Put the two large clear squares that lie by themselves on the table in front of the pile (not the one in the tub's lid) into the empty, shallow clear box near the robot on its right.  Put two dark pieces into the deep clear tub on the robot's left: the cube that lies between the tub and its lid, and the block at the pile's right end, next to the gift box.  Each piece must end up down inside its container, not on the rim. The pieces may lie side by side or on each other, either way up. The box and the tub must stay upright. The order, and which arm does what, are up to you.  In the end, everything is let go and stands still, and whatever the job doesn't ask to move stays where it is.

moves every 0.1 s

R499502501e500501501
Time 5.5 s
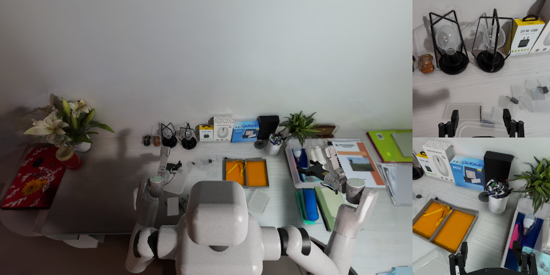C555 R616736375468558575592502538071e615742265 L454773403515557581599498484070e425765280

R495506504499499501500e498503504
R489512508498498503500e497506508
R483517512498497505500e495509512
R476522516497496505500e492511516
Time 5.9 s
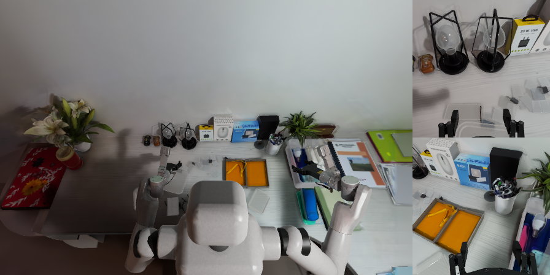C555 R612741378464558573591506540071e614744267 L454773403515557581599498484070e425765280

R469525519496494505500e491513521
R460526522496492506500e490513525
R452526524496491506500e488513528
R445526525496490504500e487513532
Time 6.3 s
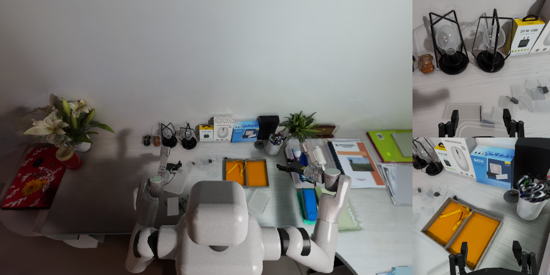C555 R597752387453560565586515549071e611749277 L454773403515557581599498484070e425765280

R437524525496488503500e485511535
R431522523496486502500e485509538
R428519521496485500500e484506540
R426515518497484498500e484504542
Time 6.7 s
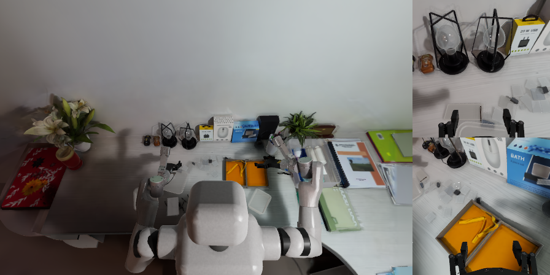C555 R568764397440564548574520565071e604753293 L454773403515557581599498484070e425765280

R425512514498483496500e483501542
R427510510499483494500e483498541
R431508506500483492500e483495539
R437507503501484491500e484493537
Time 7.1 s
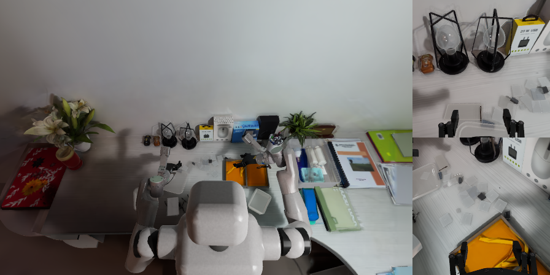C555 R540770400438571532558515580071e599752308 L454773403515557581599498484070e425765280

R444506502502485491500e485491534
R453506501502487490500e486490531
R461505500503488489500e487489528
R468504499503490491500e489490523
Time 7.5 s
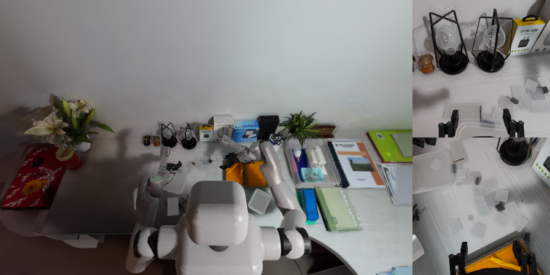C555 R524773401443579524546506589071e594748319 L454773403515557581599498484070e425765280

R476503500503492493500e492491518
R484503501503495494500e494493513
R491501501502497496500e496495508
R496500500e498498504
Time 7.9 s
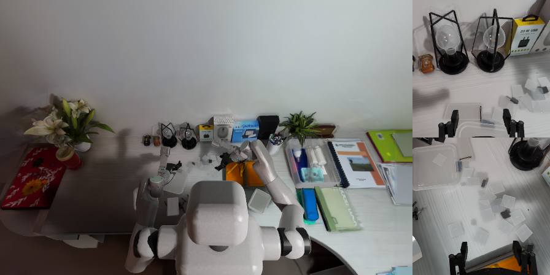C555 R516774400448583522539500592071e592746325 L454773403515557581599498484070e425765280

hold
hold
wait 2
R499501500500497498500 L498501496498502501500
R499501499500495496500 L496502493495504503500
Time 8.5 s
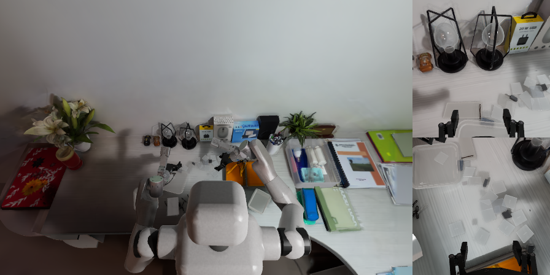C555 R516775400449584520536500593071e592744326 L454774402516560579598498482070e423764281

R500501500500494494500 L492501490493506504494
R500501501500493493500e510477518 L491499490493507504494e467484508
R500501501501492493500e511474519 L489499490493506505500e453473509
R505500504502492492493 L488501489492507507495
